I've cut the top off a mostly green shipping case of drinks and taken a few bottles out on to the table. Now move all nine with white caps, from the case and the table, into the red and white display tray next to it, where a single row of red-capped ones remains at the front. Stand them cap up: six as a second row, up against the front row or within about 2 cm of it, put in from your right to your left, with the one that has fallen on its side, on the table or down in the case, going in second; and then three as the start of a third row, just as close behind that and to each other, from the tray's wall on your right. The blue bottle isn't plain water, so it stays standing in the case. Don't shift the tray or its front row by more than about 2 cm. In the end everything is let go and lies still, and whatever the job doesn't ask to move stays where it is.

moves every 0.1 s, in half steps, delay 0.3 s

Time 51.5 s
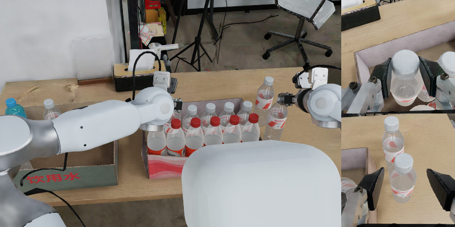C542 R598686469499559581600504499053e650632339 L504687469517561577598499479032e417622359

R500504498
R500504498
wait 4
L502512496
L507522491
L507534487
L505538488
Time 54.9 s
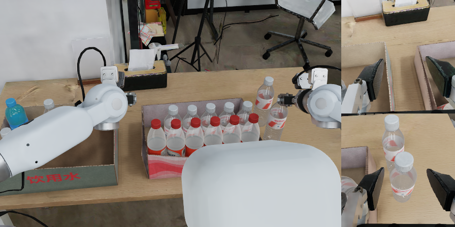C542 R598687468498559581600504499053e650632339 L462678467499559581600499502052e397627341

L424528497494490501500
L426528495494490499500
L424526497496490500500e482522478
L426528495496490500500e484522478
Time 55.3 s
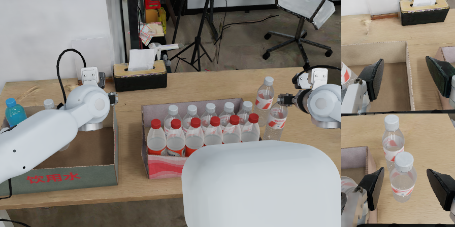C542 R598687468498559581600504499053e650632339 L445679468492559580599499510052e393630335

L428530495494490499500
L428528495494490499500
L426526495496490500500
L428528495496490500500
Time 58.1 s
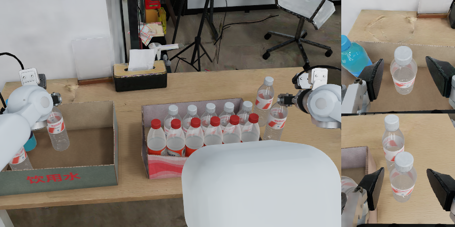C542 R598687468498559581600504499053e650632339 L403682470480559578597499526052e388631324

L505516494
L505516494
L505516494
L502512496
L502506498
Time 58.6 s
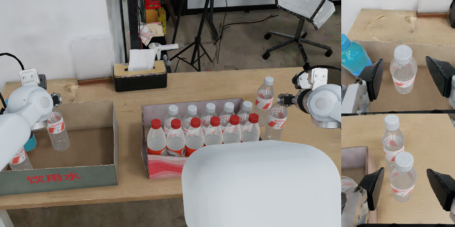C542 R598687468498559581600504499053e650632339 L403683469480560577597499526052e388631325

hold
hold
hold
hold
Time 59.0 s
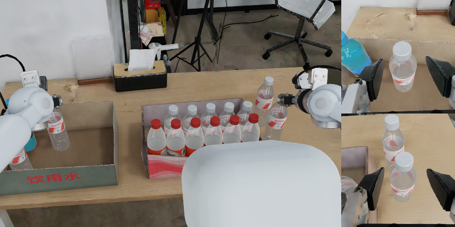C542 R598687468498559581600504499053e650632339 L404684469480561577597499526052e388631325

L495514512
L492524525
L484536539
L483542547
L484540541
L487532533
L492516519500498500460
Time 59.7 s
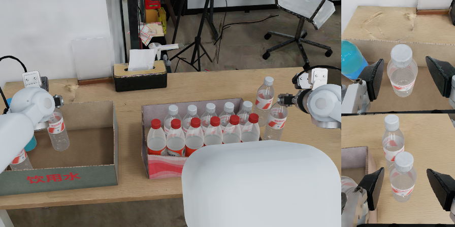C542 R598687468498559581600504499053e650632339 L402689475481561577597499525052e390632329

L495506508500498500460
L498500504502500500460
L498500502502500500469
L498500502500500500469
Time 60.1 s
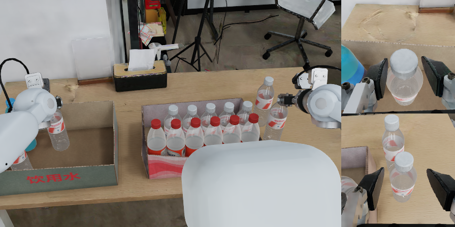C542 R598687468498559581600504499053e650632339 L400694480480561577597499526037e392633335

L498498502500500500469
L502476500
L508452499
L534418499
L558388504506502499490
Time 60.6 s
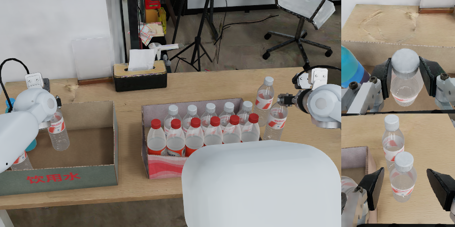C542 R598687468498559581600504499053e650632339 L400694480480561576597499526032e392632335

L584380504508512499490
L588388503508516501490
L581406498506514501490e513458495
L577412497506514499490e514458497
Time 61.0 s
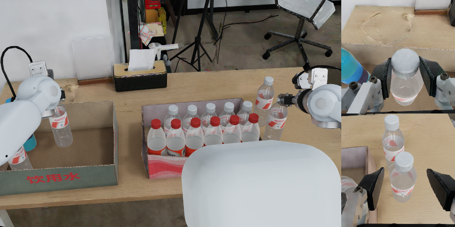C542 R598687468498559581600504499053e650632339 L408683478481563575597500525032e393628334

L570422499504514500490
L564430498504512500490
L566434498506510501490
L566436498506510501490
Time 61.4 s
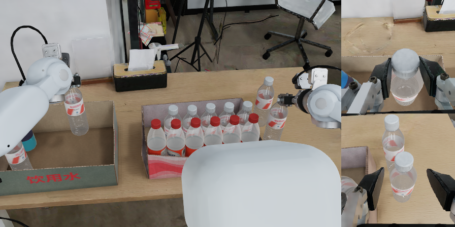C542 R598687468498559581600504499053e650632339 L424669476490563577599499514032e395622334

L566440498504512500490e520460502
L566442498504510498490e522456500
L564444498506510501490
L566448498506510501490
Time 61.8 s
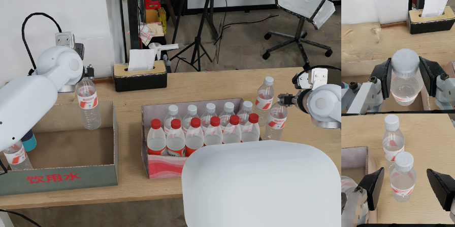C542 R598687468498559581600504499053e650632339 L437661474496563578600499506032e398617335

L569452497504510500490
L573450497504510500490
L573454497506510499490e528460503
L573460497506510499490e530458501
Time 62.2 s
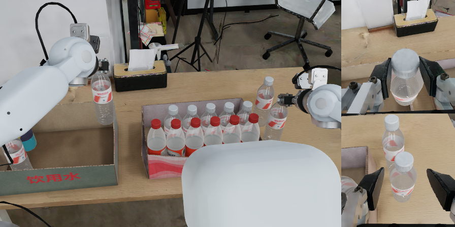C542 R598687468498559581600504499053e650632339 L450655473501563578600499499032e402611336

L571470495504510500490
L573476497504510500490
L575484495504508500490
L575486497
